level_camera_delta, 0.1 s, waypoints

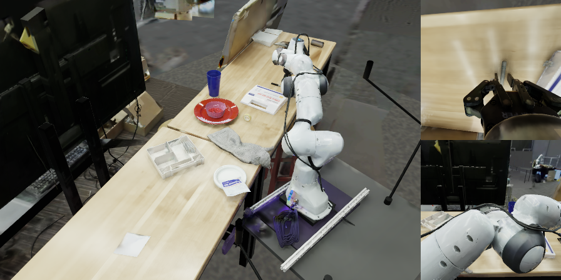R 472 1217 1972, -7 99 14, -50 8 -86, 33. Camera 1231, 0 65 76, 100 0 0

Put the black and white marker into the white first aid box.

R500501497500500500467
